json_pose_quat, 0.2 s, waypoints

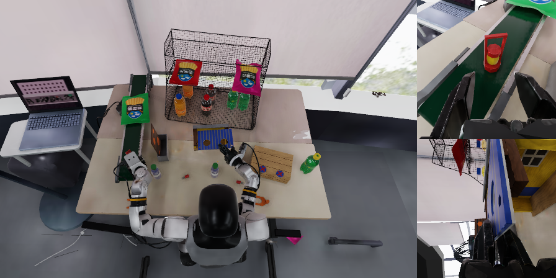R 400 -33 143, 75 66 -6, -2 -6 -100, 4. L 342 379 110, 72 50 -48, 58 -82 2, 47. Camera -146 44 1126, 51 -2 -86, -1 -100 2
{"right": {"position": [0.400, -0.033, 0.143], "rotation": [0.620, -0.669, 0.288, -0.291], "gripper": 0.004}, "left": {"position": [0.342, 0.379, 0.110], "rotation": [0.147, -0.818, -0.266, -0.488], "gripper": 0.047}}

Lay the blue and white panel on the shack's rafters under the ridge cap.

{"right": {"position": [0.398, -0.020, 0.151], "rotation": [0.627, -0.672, 0.268, -0.290], "gripper": 0.000}, "left": {"position": [0.342, 0.380, 0.111], "gripper": 0.048}}
